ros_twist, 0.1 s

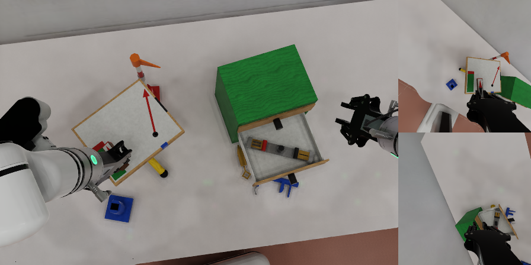R 331 -300 225, 52 6 -85, -78 44 -44, 24. L 332 118 244, 21 -18 -96, 47 -84 26, 15. Camera 171 13 935, 25 -6 -97, -23 -97 0

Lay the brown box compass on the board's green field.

right_twist: {linear: {x: -0.003, y: 0.002, z: -0.006}, angular: {x: 0.07, y: 0.02, z: -0.02}}
right_gripper: {position: 0.024}
left_twist: {linear: {x: -0.003, y: 0.042, z: -0.024}, angular: {x: 0.62, y: -0.07, z: 0.01}}
left_gripper: {position: 0.000}
